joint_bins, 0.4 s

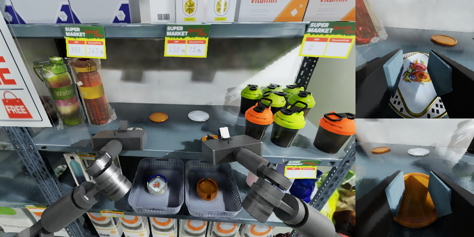R joints 142 -96 31 102 -11 -87 -130, 551 -134 410, 91 22 -34, 24 -97 0, 34. L joints -124 -100 150 -102 38 90 -53, 603 185 409, 95 2 -32, 2 -100 0, 34. Torso joints 148. Base. Camera 62 2 777, 87 0 -50, 0 -100 0

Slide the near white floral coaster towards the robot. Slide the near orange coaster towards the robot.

128 132 121 140 125 114 135 102 134 126 136 117 139 141 128 105 128 128 128 128
